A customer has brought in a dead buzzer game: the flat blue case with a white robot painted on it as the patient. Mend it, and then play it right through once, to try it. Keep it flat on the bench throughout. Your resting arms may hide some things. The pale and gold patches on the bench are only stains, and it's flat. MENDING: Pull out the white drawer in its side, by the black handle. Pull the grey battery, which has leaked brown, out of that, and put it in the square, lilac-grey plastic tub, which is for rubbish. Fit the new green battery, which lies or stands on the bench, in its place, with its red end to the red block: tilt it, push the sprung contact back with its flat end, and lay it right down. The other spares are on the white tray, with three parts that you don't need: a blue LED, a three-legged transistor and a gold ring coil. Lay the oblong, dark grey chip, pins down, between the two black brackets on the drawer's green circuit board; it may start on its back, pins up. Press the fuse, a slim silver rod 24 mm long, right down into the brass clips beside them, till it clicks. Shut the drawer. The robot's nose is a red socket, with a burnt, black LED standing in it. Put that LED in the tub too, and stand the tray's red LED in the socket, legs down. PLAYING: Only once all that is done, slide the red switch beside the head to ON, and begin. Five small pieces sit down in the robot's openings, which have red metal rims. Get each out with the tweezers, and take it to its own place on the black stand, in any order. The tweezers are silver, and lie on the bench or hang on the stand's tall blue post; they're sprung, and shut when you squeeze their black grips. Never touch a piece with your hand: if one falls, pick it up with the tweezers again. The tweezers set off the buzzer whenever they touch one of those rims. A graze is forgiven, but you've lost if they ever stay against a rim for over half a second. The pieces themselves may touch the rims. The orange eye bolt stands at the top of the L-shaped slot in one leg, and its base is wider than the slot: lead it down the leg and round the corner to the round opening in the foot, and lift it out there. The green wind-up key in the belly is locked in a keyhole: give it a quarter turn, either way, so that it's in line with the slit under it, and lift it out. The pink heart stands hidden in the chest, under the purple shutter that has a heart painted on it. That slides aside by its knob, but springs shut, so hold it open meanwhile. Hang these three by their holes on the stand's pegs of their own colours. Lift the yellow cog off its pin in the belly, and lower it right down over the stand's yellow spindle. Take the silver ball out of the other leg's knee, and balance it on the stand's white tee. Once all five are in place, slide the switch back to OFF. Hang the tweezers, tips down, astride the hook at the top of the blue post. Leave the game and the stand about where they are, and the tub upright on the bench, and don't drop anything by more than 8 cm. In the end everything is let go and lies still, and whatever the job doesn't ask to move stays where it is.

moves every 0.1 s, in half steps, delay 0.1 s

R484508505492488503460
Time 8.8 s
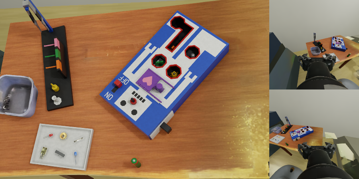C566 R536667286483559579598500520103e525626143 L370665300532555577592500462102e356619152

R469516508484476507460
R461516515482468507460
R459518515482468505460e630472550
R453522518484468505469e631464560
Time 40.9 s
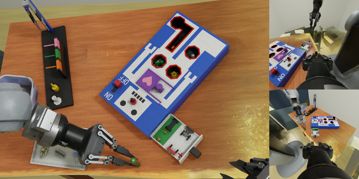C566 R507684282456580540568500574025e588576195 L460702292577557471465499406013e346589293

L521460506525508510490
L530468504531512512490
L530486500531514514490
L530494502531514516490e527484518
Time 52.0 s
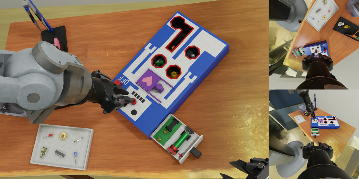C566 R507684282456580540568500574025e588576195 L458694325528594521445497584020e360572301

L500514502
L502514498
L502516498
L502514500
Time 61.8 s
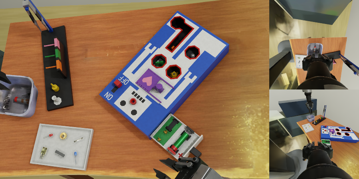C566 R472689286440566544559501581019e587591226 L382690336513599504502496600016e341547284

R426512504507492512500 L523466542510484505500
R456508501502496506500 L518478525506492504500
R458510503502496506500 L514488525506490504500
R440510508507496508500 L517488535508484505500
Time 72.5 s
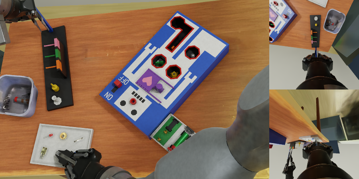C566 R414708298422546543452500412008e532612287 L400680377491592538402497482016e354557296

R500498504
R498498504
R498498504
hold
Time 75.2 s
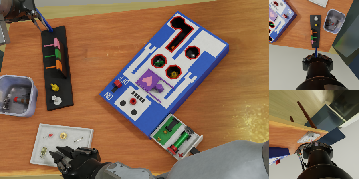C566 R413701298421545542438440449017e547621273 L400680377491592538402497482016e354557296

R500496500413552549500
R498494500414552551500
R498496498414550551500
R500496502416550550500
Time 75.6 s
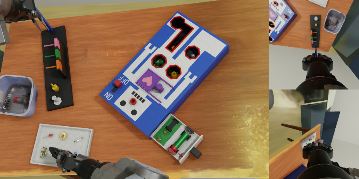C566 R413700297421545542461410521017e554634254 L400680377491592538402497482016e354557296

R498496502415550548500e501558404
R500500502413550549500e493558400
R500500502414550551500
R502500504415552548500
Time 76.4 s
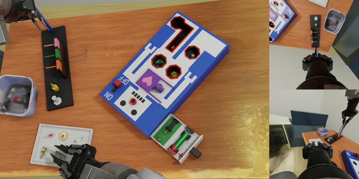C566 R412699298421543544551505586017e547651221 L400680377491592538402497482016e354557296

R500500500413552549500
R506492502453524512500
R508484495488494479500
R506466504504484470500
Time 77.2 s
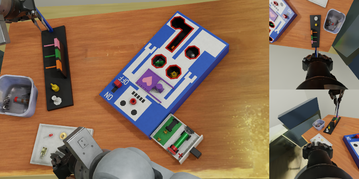C566 R415695297435569532563525574017e546646239 L400680377491592538402497482016e354557296

R510498495505478464500e497388681
R508504497505478465500e476388660
R506506502506480469500
R504508502504486478500
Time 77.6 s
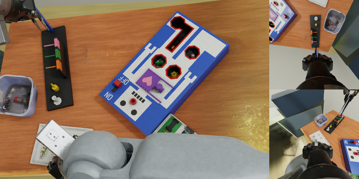C566 R417697296450583525556509582017e545627269 L400680377491592538402497482016e354557296

R502508500503490484500e467442565
R502510498501490484500e464440561
R504510502503490482500
R502510500503490482500
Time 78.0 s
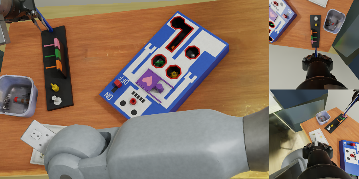C566 R418699295459588523551501586017e539616281 L400680377491592538402497482016e354557296

R500506496499492490500e465448543
Re482462527
hold
R498500496
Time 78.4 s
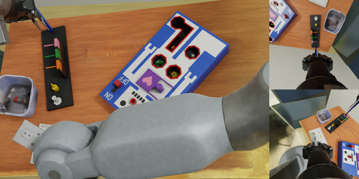C566 R419700295462590522548499587017e534610287 L400680377491592538402497482016e354557296

R496500496
R496500496
hold
hold
hold
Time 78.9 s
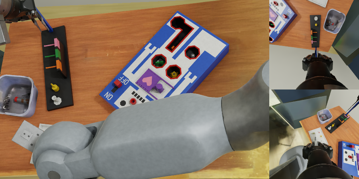C566 R418700295462590522548499588017e533610287 L400680377491592538402497482016e354557296

R488514505
R481524509
R481528511e462480523
R489518509e466462529
R495512512
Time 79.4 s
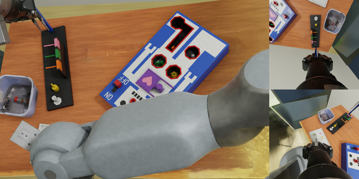C566 R414704296462590521548500588017e529609289 L400680377491592538402497482016e354557296

R495514510
R494514506e473474516
R494512504e471468520
R499510508
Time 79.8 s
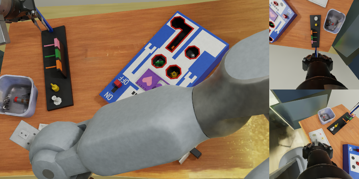C566 R412706297462590521548500588017e525605292 L400680377491592538402497482016e354557296

R498512506
R500510504
R498508502e484486507
R500508502e485484509
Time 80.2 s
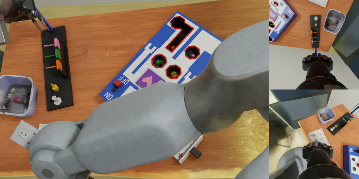C566 R412708297462590521549500587017e523603293 L400680377491592538402497482016e354557296

R502504504
R504504504
R504504502
R504504502
R504504502
R504504502
R504504502
R504504502
R506504502502500498490
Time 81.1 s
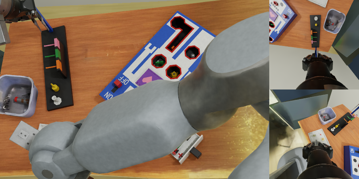C566 R411708298461590521548500588017e521602294 L400680377491592538402497482016e354557296

R506504502502500498490
R504504500500498498493
hold
hold
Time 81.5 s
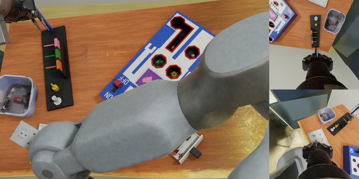C566 R412709298462590522548499588009e521601294 L400680377491592538402497482016e354557296

hold
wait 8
R502488498
R502474498
R516452505502492498500
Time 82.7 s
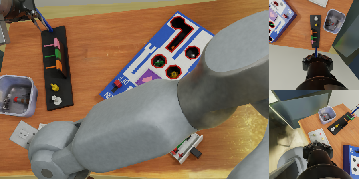C566 R412707297463590520547500588008e522599294 L400680377491592538402497482016e354557296

R533436512502484498500
R551454518504472498500
R564476519504466496500e530406504
R578494518503466492500e522402502
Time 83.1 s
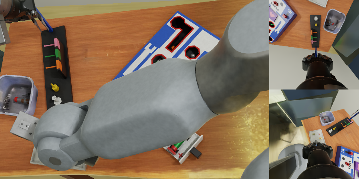C566 R421699298461591513530499595008e528587295 L400680377491592538402497482016e354557296

R576490524506464494500
R576494520504464496500
R576494520502466496500
R574494523502466496500e519438489
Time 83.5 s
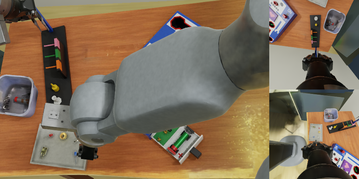C566 R435698300461592504503497600008e533572294 L400680377491592538402497482016e354557296

R574492525504464498500
R574492525504464500500
R574494523502466500500
R574494523502466500500e535484481
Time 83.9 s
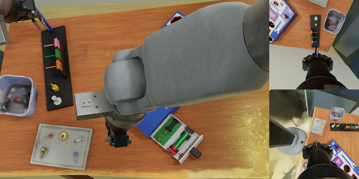C566 R450697302462592494475497597008e537563291 L400680377491592538402497482016e354557296

R574494523504466502500e539492481
R570492523502468504500
R570492521502466504500
R572492525502466504500
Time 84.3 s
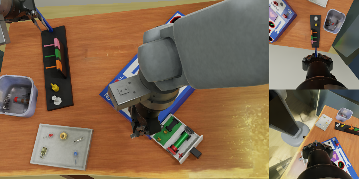C566 R464696305463591484450495587008e542561288 L400680377491592538402497482016e354557296

R572494523502466504500
R570498523502466506500e533514486
R562502521502470506500e533522486
R539504517502482506500
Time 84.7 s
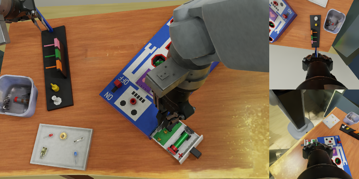C566 R479696308465590475430492571008e546561286 L400680377491592538402497482016e354557296

R513516513502492504500
R503526510500496502500
R498528506
R498522506500496502500
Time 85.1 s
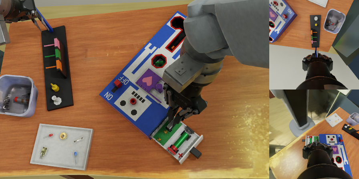C566 R481700309465590474428491568008e547565286 L400680377491592538402497482016e354557296

R498518506
R496510504
R496508502
R494510502
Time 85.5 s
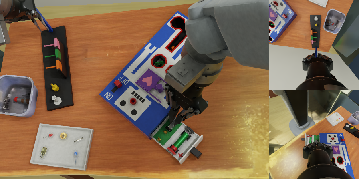C566 R481703310465590474427491567008e546568287 L400680377491592538402497482016e354557296

R494512502
R494512502
R494510502
R494506502
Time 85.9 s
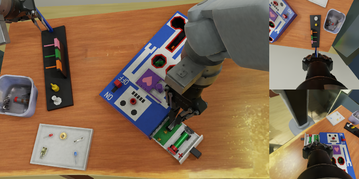C566 R481705310465590474427491568008e545569288 L400680377491592538402497482016e354557296

R494502502
R496500502
R496498500
R496498500
R496498500
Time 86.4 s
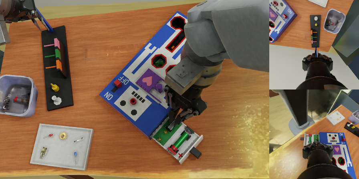C566 R481706310465590474427491567008e545570288 L400680377491592538402497482016e354557296

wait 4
R500502502
R500506504
R500508504
R500508502
R498508502
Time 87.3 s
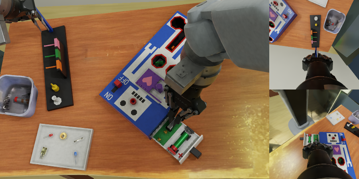C566 R481706311464590474427490567008e544571288 L400680377491592538402497482016e354557296

R498508502
R500506500
R500506500
R500504500
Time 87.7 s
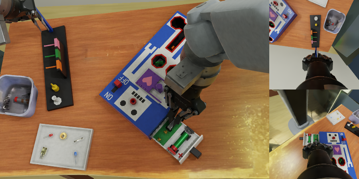C566 R480707311464590474427490567008e544571289 L400680377491592538402497482016e354557296

hold
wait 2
R500502500500500500505
R500502500500500500505
hold
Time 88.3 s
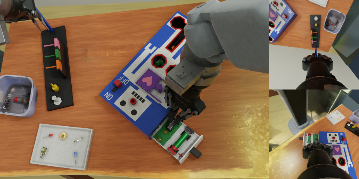C566 R480708311464590474427490567011e544572289 L400680377491592538402497482016e354557296

hold
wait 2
R502488498
R502474496
R476452496500506498500
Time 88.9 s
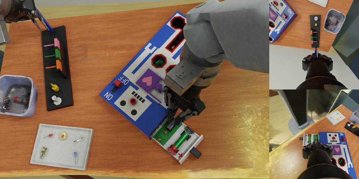C566 R480706310464590473426491567012e544570289 L400680377491592538402497482016e354557296

R450438498502514496500
R427450495502514496500
R423472494500514496500e486498507
R423484492498514496500e485512509
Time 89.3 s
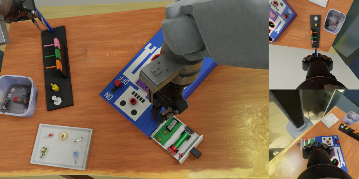C566 R469698310466591478434493575012e542565289 L400680377491592538402497482016e354557296

R445488494498510500500
R445490494500510498500
R438492497500516496500
R417486490500514498500
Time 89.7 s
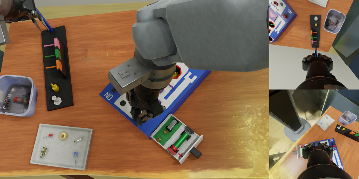C566 R457696309466592481442496581012e539567291 L400680377491592538402497482016e354557296

R445490494500510498500e490522507
R445490494500510498500e492528507
R435492495498516498500
R425488494498514498500
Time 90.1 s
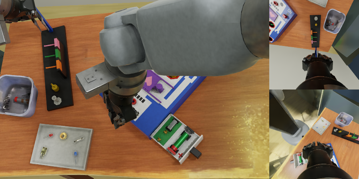C566 R445695308466593483450498587012e534571293 L400680377491592538402497482016e354557296

R446490496500510498500
R460502501502508498500e490534505
R468512498500508500500e496544502
R467514494498506502500
